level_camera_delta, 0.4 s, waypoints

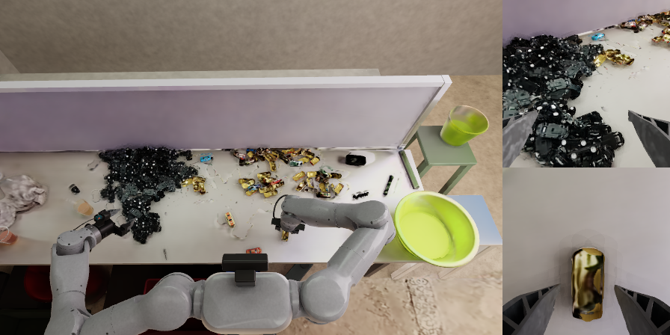R 137 1293 450, 0 100 1, 98 1 -21, 47. L -534 1146 468, 37 59 72, 89 0 -46, 83. Camera 1333, -1 85 52, 100 1 0

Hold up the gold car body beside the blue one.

R501510499499500500456
